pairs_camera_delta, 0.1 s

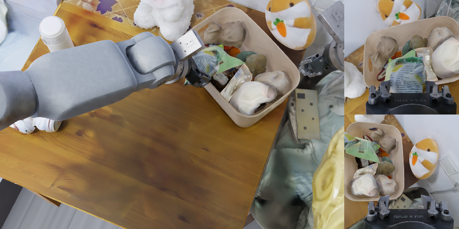R 309 -125 969, -2 -8 100, 80 -59 -3, 64. L 75 -121 1089, 41 -8 91, 49 86 -14, 65. Camera 1156, 0 -35 -94

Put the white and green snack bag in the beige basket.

R: position x=+0 y=+0 z=+0 grip=+1 | L: position x=+26 y=-15 z=-6 rotation rx=-1.0 ry=+1.8 rz=-2.9 grip=-41
